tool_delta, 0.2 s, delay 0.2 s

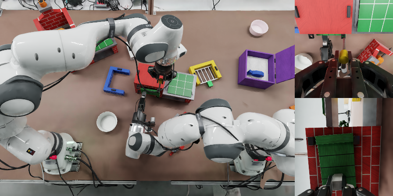R -19 971 352, 18 0 98, 3 100 0, 19. L 66 788 359, -3 99 -13, 98 0 -21, 19. Camera 1063, 0 95 32, 100 0 0

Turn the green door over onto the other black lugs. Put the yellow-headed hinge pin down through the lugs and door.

R498500499500500500481 L494499500500495500482
